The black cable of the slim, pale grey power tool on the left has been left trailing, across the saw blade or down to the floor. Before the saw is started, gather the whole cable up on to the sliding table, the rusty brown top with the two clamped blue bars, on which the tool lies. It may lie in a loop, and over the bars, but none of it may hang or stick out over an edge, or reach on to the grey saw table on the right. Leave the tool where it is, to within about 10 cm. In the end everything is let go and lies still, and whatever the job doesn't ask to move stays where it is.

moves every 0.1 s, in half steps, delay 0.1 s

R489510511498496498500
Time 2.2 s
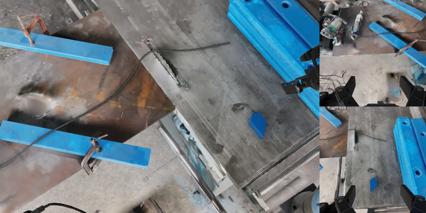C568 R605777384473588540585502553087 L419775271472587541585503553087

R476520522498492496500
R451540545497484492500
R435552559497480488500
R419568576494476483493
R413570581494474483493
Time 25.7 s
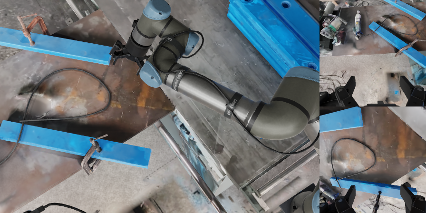C568 R471822415463591483591532472087 L419775271472587541585503553087

done
